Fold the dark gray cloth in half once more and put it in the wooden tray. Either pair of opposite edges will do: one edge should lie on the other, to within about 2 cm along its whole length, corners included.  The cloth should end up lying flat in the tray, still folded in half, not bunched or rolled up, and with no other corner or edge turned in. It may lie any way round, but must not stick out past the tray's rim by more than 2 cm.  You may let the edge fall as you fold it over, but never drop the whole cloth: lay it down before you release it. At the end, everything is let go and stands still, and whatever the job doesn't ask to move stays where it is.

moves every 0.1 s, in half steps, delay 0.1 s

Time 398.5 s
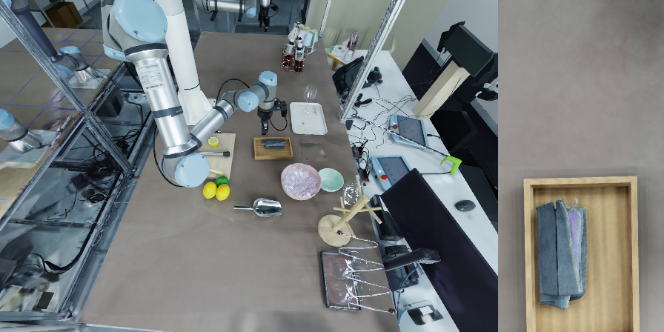C554 R517708452500600500501500400025 L529704742497600497542498409087

hold
hold
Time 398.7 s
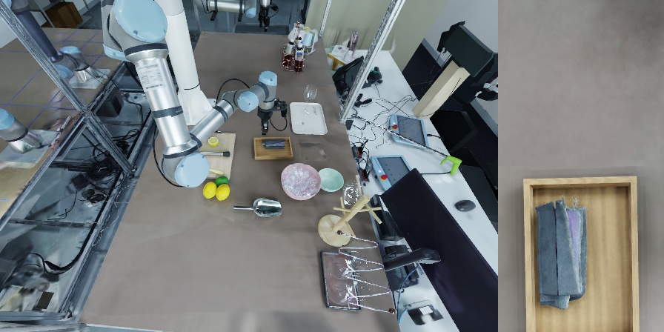C554 R517708452500600500501500400025 L529704742497600497542498409087

hold
hold
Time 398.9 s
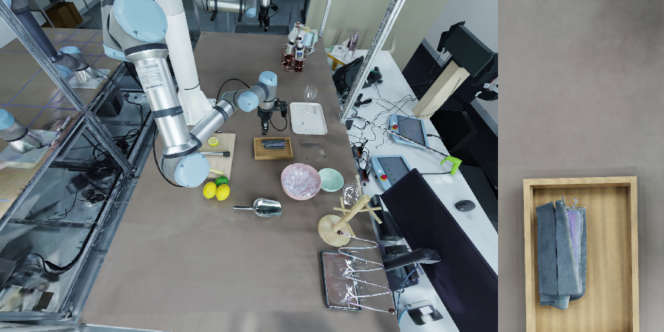C554 R517708452500600500501500400025 L529704742497600497542498409087

done
